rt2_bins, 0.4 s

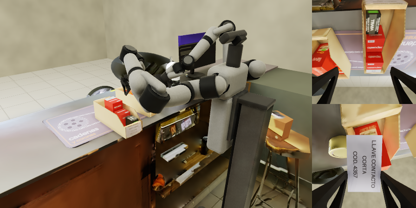R 424 17 159, 69 3 -72, 15 97 18, 58. L 371 240 213, 38 -4 -93, 9 100 -1, 89. Camera -430 939 615, 62 -67 -41, -73 -68 0

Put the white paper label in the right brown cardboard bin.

0 131 140 128 114 118 149 102 128 128 128 128 128 128 1
